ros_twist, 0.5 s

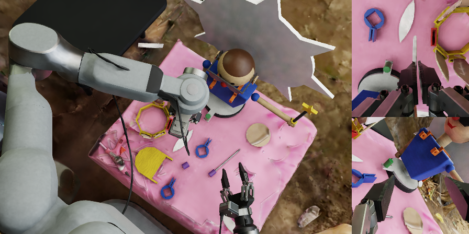R 373 -45 154, 67 74 -12, 56 -39 73, 64. L 397 163 173, 7 5 -100, -35 94 3, 3. Camera 158 -1 1275, 20 16 -97, 64 -77 0

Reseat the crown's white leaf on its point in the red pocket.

right_twist: {linear: {x: -0.014, y: 0.021, z: -0.034}, angular: {x: 0.13, y: 0.47, z: -0.32}}
right_gripper: {position: 0.065}
left_twist: {linear: {x: -0.014, y: 0.063, z: -0.085}, angular: {x: 0.41, y: -0.33, z: -0.25}}
left_gripper: {position: 0.000}
